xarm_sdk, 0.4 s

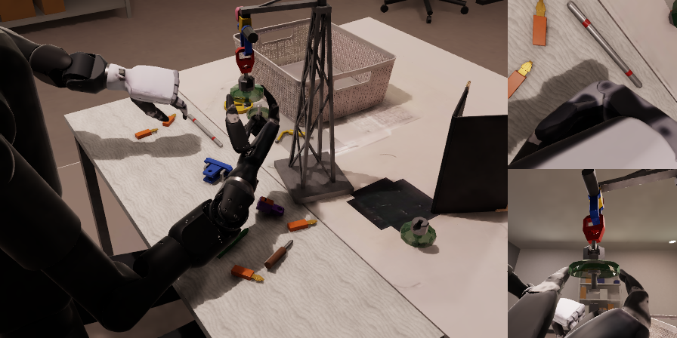R 451 2 224, -5 70 71, 100 4 3, 60, tips 6 82 173, 7 159 179, -12 101 122, -23 102 121, -37 101 123. L 396 243 71, 30 -5 -95, 72 -64 27, 36, tips 29 105 163, 31 165 168, 30 111 106, 50 114 101, 65 118 97. Camera 47 -779 683, 39 72 -58, 88 -48 -1
right.set_servo_cartesian([451.5, 1.8, 223.5, 2.1, -44.5, -89.1])
right.set_gripper_position(544)
right.move_thumb(6.0, 82.0, 172.6)
right.move_index(7.2, 159.1, 179.0)
right.move_middle(-12.3, 101.2, 122.2)
right.move_ring(-23.1, 101.7, 121.4)
right.move_little(-36.9, 101.0, 123.2)
left.set_servo_cartesian([396.0, 242.5, 71.1, 164.4, -8.8, 51.1])
left.set_gripper_position(323)
left.move_thumb(29.2, 105.2, 163.5)
left.move_index(30.8, 164.5, 168.1)
left.move_middle(30.1, 111.3, 106.4)
left.move_ring(49.6, 114.1, 101.2)
left.move_little(65.3, 117.7, 96.8)

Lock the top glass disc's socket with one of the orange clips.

right.set_servo_cartesian([451.5, 1.7, 223.6, 2.0, -44.4, -89.1])
right.set_gripper_position(411)
right.move_thumb(6.0, 81.8, 172.7)
right.move_index(7.2, 158.7, 179.0)
right.move_middle(-12.3, 101.2, 122.0)
left.set_servo_cartesian([403.1, 296.1, 50.8, 172.2, -16.6, 48.1])
left.set_gripper_position(302)
left.move_thumb(29.2, 105.3, 163.5)
